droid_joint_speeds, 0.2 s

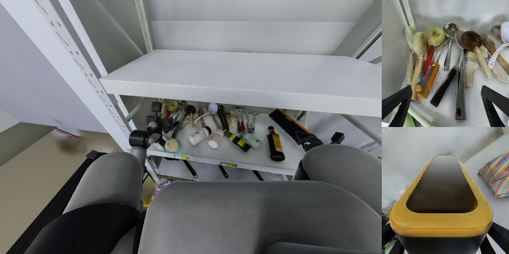R joints 14 16 64 -102 42 51 -46, 440 -550 104, 99 3 -15, -8 -76 -65, 78. L joints 21 23 9 -150 23 56 1, 523 205 158, 90 -14 -41, -14 -99 1, 89. Torso joints 600. Base. Camera 65 59 563, 70 -1 -72, -1 -100 0

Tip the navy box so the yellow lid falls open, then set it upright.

[-0.23, -0.04, 0.19, 0.26, 0.27, 0.56, 0.11, 0.58, 0.00, 0.00, 0.00, 0.00, 0.00, 0.00, 0.00, 0.01, 0.000, 0.000, 0.000, 0.00]
